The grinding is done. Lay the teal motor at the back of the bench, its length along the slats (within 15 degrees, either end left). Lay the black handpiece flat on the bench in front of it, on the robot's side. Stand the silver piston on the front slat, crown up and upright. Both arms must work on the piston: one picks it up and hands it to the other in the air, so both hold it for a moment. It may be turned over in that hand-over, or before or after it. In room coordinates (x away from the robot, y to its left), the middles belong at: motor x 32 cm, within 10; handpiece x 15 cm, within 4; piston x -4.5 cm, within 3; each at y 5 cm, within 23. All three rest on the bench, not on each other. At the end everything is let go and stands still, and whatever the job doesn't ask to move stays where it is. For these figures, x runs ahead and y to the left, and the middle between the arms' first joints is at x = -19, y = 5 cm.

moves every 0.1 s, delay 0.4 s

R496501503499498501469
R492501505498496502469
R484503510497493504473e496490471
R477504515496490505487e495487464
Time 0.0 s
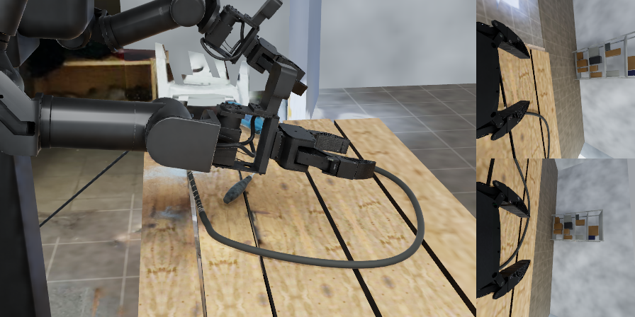C522 R556604505594525522523498403106e413566476 L541607623581558500498502400105e408569617

R471506519494487506500
R469507521494486507500
R478504514496490505500
R478503514496490505500
R472505518495487507500
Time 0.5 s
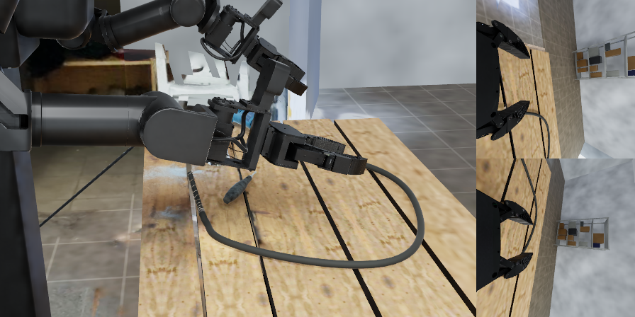C522 R549606510590532531534495406075e412562467 L541607623581558500498502400105e408569617

R478503514496490505500
R478503514496491504500
R472506519495488506500
R478504515497490505500
R479502514496490505500
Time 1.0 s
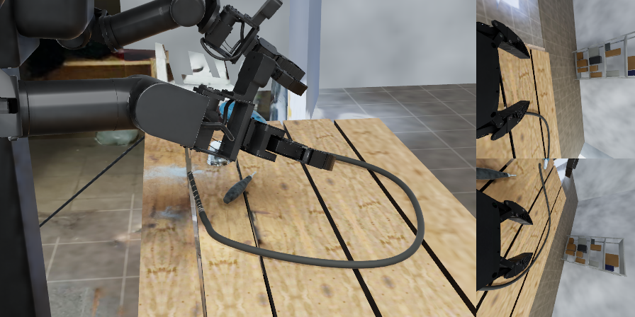C522 R536609518577544545554492416075e410557457 L541607623581558500498502400105e408569617

R472505517495487506500
R479502515496490504500
R479504514496491505500
R473504518495488506500
R480502514496490504500
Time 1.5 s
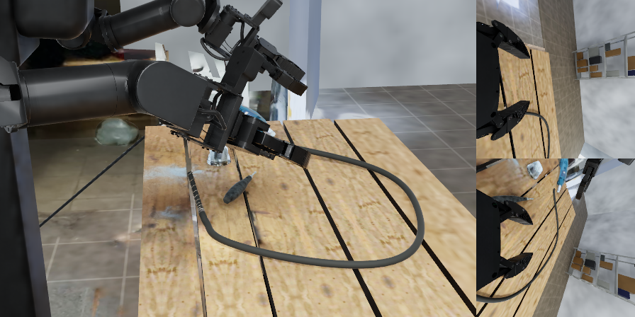C522 R523612526563555555569492428075e411553450 L541607623581558500498502400105e408569617

R481501514497490504500
R478503514496489505500
R480502514496490504500
R489500508498495502500
R491500507499496502500
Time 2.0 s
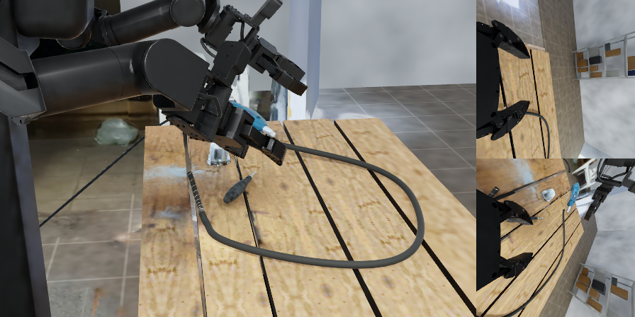C522 R512614532548564560581494441075e416550446 L541607623581558500498502400105e408569617

R489502507498495503500
R490501507498495502500
R492500506498496501500
R493501505498496501500
R495500504499497501500
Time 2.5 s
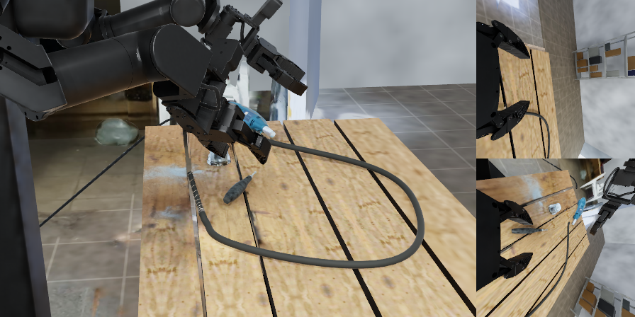C522 R503616538534571562588498453075e421550443 L541607623581558500498502400105e408569617

R496500503499497501500
R494500504499497501500
R494500504499497501500
R496500503
hold
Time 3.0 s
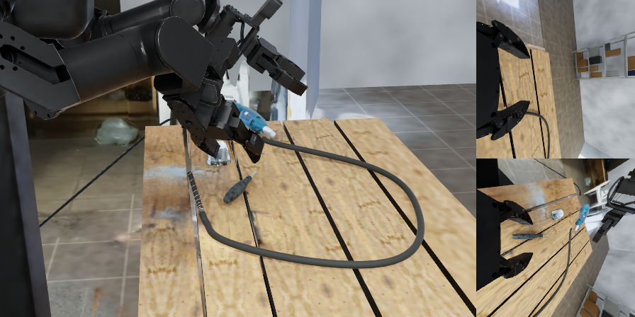C522 R499616540528573562591499459075e424550443 L541607623581558500498502400105e408569617

hold
hold
hold
R501505501500500500489 L497500502500502500500
R501509502500500500489 L494501504500504501500
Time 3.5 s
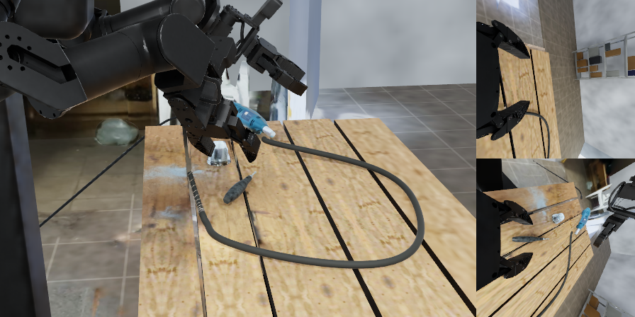C522 R497616542525574562593500462075e426551443 L541607623581558500498502400105e408569618

R503519504500500500492 L488502510501508501500
R504525507 L484503513501512502500e486486543
R504530509 L479505519502515503500e484480551
R505531510 L476505522503517503500
R504526509 L474507522503517503500
R503520507 L474507522502517503500
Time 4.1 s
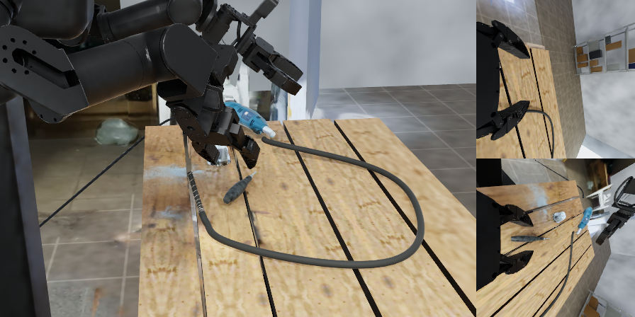C522 R498621543525574562593499463065e426552445 L538608624580559492488502401105e405567624

R503513506 L473508522502517504500
R502509504 L474507522502516504500
R502504502500500500460 L474507522502516503500
R501501501500500500460 L474507522502517503500
R501500501500500500460 L474508522502517503500
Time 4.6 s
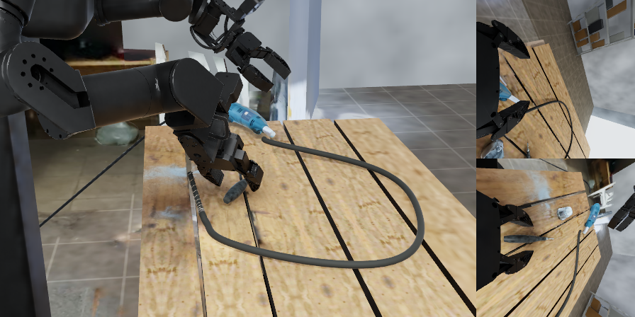C522 R500633546525574562593500463065e428556450 L527609632573562470460503408105e398557645

R500500501500500500462 L475506523502517503500
R500500501500500500473 L485505515502509503500
R500500501500500500476 L488504514502507502500
R500500501500500500476 L484504511501511502500
R500500500500500500476 L484505515502510502500
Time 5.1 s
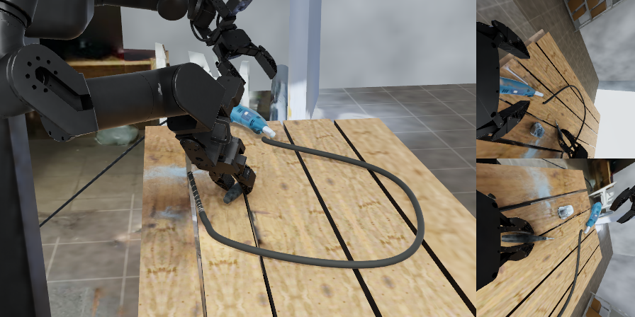C522 R500635547525574562593500463026e429557451 L513611642554566449430502429105e397545659

L492503508501506501500
L494502506501505501500
L493502506501506501500
L493502507501505501500
L494501506500504501500
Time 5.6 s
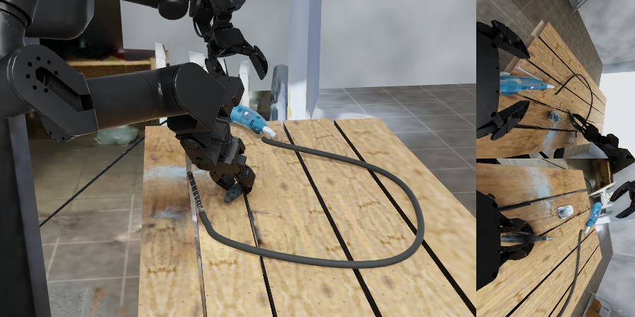C522 R500635547525574562593500463025e429557452 L505613648543569442419501442105e400540664

L494501505500504500500
L497501504
L497501504501503501500
L495501504501504501500
L497500504500503500500
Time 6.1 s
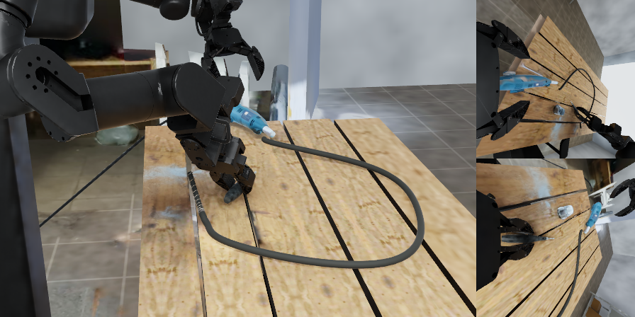C522 R500635547525574562593500463025e429557452 L501614650536570439414500449105e402539665

L498501502
hold
hold
hold
R500495501500498500490 L501503499500500500495
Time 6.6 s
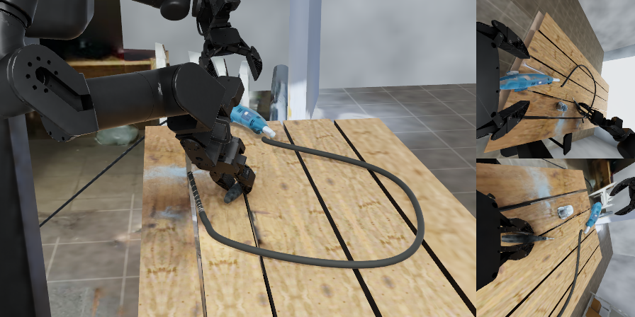C522 R500635547525574562593500463025e429557451 L499614652533570437411500454105e403538666

R500491501500496500490 L501507498500500500495
R506484504500492500490 L502513494500499500500
R509481507500489500490 L503519491
R519481512501486498490 L503523489500498500500
R523486516500484499490 L504523489
R519493509499491499490 L503514492
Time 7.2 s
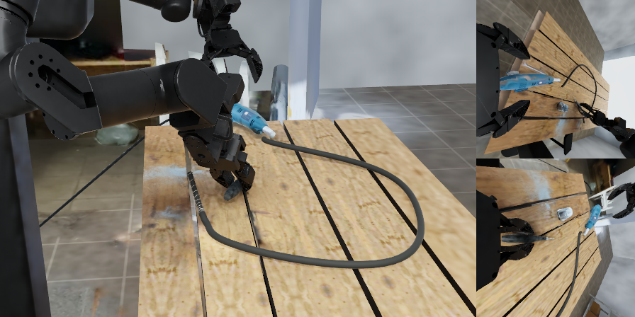C522 R500633548521575563594501467025e432557451 L500616651533571437411500454102e404539666

R517500510500493498490 L503511494
R512508511501491500490 L504511495
R515508510500491500490 L502512494
R511504506500495499490 L502507496
R506505505500497499490 L502506497
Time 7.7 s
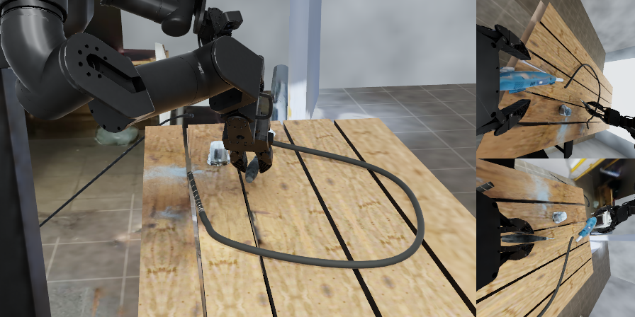C522 R507627553508575566599500488025e446556452 L501626647534571438412500452100e406544662

R503508503500496500490 L502506497
R503508503500496500490 L501506497
R504506502 L501505498
R502506503500498500490 L502504498
R501506502 L502504498
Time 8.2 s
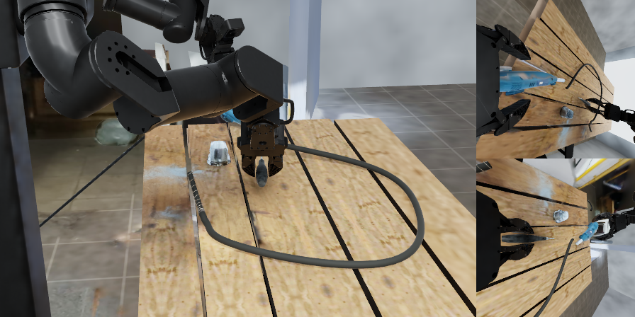C522 R511631557500574567600500500025e453557457 L502630645534571438412500452100e408546661

R501506502500498500490 L502504497
R500504501 L501504498
L501502498500499500460
L500501499500499500460
L500500499500500500460
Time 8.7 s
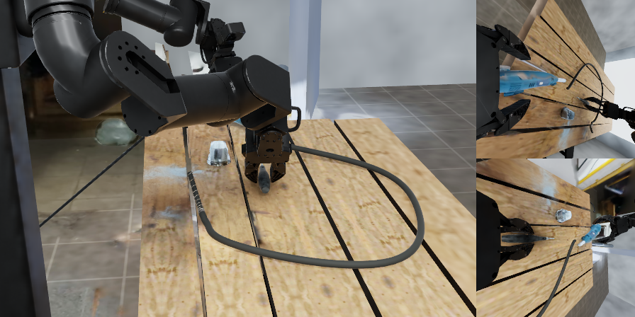C522 R512635557497574567600500504025e455558459 L503632645534571438412500452100e409547660

L500500499500500500460
L500500499500500500460
L500500499500500500460
L500500500500500500460
L500500500500500500460
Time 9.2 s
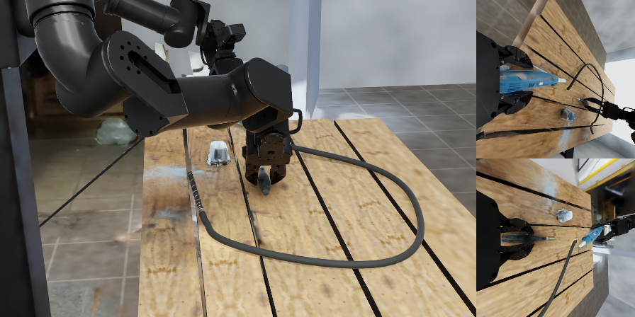C522 R512635557497575567600500505025e456558459 L503633644534571439412500452058e409548660

L500500500500500500460
hold
hold
hold
hold
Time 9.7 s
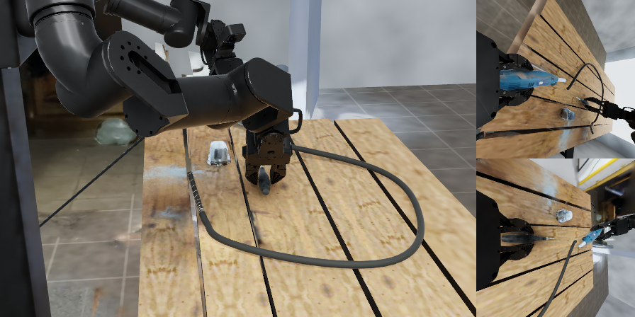C522 R512635558497574567600500505025e456558459 L503632644534571438412500452041e409548660

R500500500500500500531 L501495498
R500500500500500500531 L502489496
R501496500500501500526 L506481488499503500490
R500493499500502500511 L513474482499504499490
R500487498501504500500 L519476475500505498490
R500484495500506500500 L521480469500505497490
R501485495500505500500 L517485473499504498490
R499484498501504500500 L518490471499504498490
R499483497500506500500 L520494469500504499490
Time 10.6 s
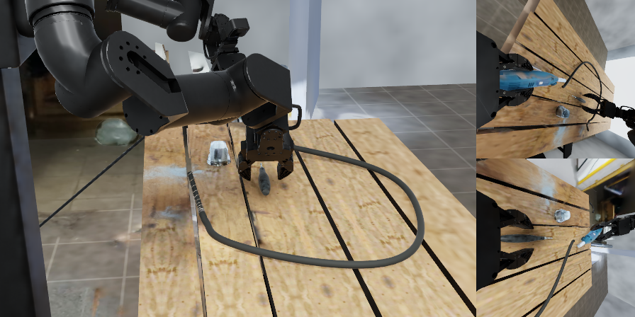C522 R512634558497574567600500504053e456558459 L504628640531572438412498453041e408547660

R498481498500506499500 L521493464499504498490
R495484502501506499540 L521492465499504498490
R491489505501506500540 L521493466499505498490
R489491507501506501540 L522492466499505498490
R487492512501506500523 L521493466499504499490
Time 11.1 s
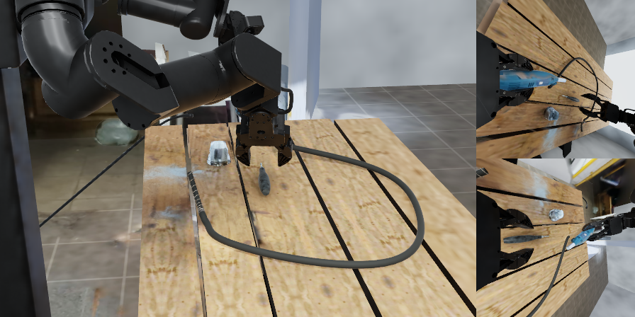C522 R512624557505574567600500493054e452557456 L513625625528572436409499459041e414550658

R485495514501506500512 L520494466499504499490
R483497516501506500500 L520494466499504499490
R482499516501506500500 L520495467499504499490
R481499517501506501500 L520494467499504499490
R481499517501506501500 L520494467499504499490
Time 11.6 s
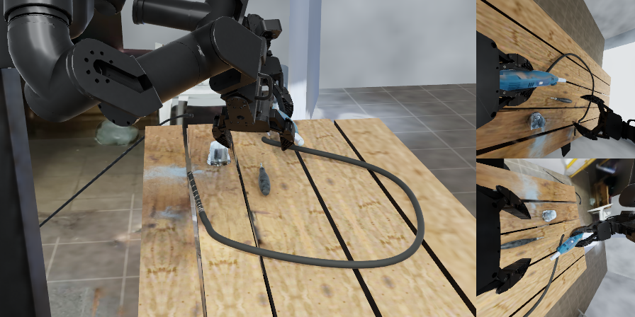C522 R508619560513573567598499482102e446559456 L522624608524572434406499465041e424554653

R482498517501505500500 L521494467499504498490
R481499517501505501500 L520494466500504499490
R482499517501506501500 L520494466500504499490
R482498517501506500500 L520494466499504499490
R480498517501506501500 L520495467499504499490
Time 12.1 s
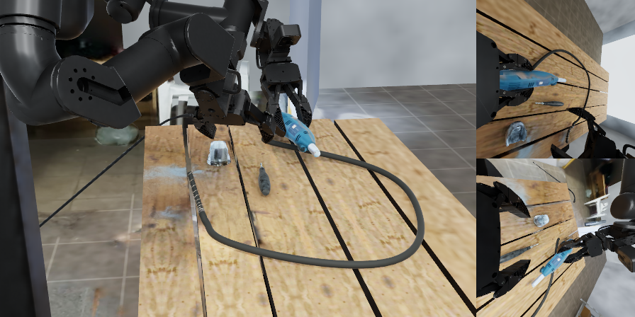C522 R502618567520572566596499472105e438563461 L530624594520571433405499470041e434558646

R480499516501506501500 L519495468499504499490
R483499515501505501500 L518499469499504499490
R485500513500504501500 L517502473499504499490
R489499510500504500500 L514503478499503499490
R491499507 L511500486
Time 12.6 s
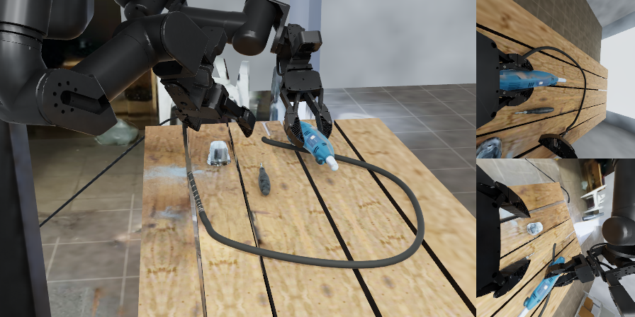C522 R493617576529571564592499460105e428566470 L540625576516572432403499476041e447559636

R493500504 L509502490500502498490
R496500503500502500500 L508504491
R496500502 L506503491
R496501502e501500499 L506501492499502499490e511493499
R498500501e503500498 L506500494e512492500
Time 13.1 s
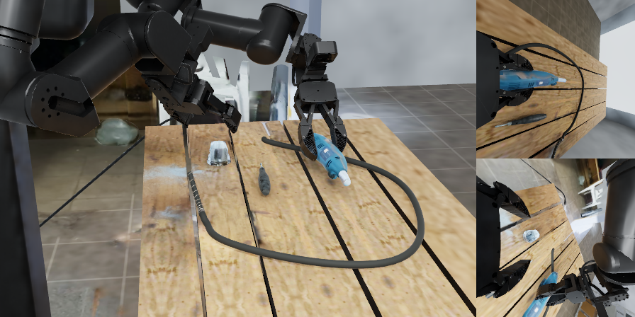C522 R487617582532571563589500455105e422567475 L545628566513572431402499480041e456558627

R499501500 L506499497
R499501499 L505500498
L504500496
L503501496
L502500497
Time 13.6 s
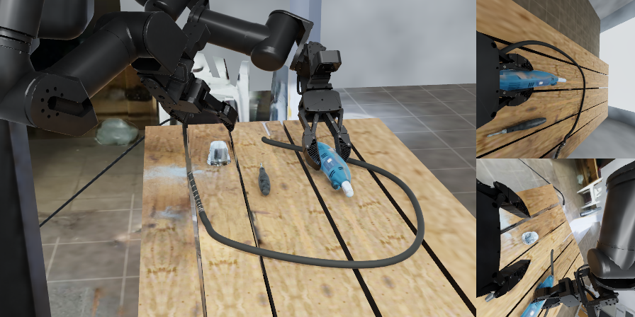C522 R486616583533570563588500453105e421567476 L547632563512572431402499482041e460556625

hold
hold
hold
hold
hold
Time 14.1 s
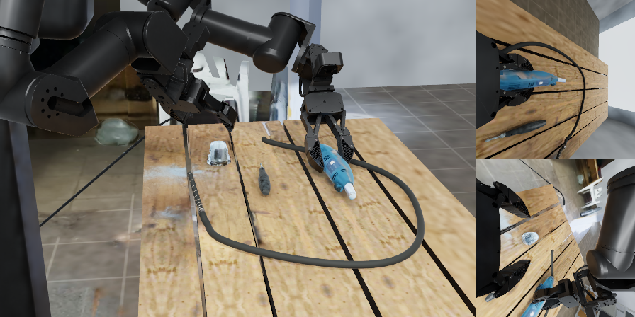C522 R486617583533571563588500453105e421567476 L548632563512571431402500482041e462555624

R500504502500501500490 L500500500500501500540
R501509504500501500490 L500500500500501500540
R502518508500500501491 L500500500500500500540
R504524511500500501495 L499500501500500500525
R506528513 L499492503497500500511
R506530513e512503508 L499485506495500500500
R503519508e511502502 L500490506e498497513
R503510504 L499486505497500499500e497497515
